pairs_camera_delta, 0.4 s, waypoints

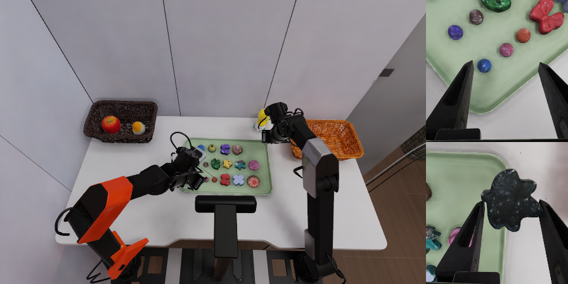R 243 -9 981, 2 17 99, 100 1 -2, 47. L -53 118 879, 38 5 92, 77 54 -35, 60. Camera 900, 2 -56 -83

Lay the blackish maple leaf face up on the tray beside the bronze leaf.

R: position x=-45 y=+25 z=+28 rotation rx=-0.9 ry=-0.5 rz=-0.6 grip=-46 | L: position x=-47 y=-5 z=-14 rotation rx=+2.2 ry=-0.5 rz=-3.7 grip=+1
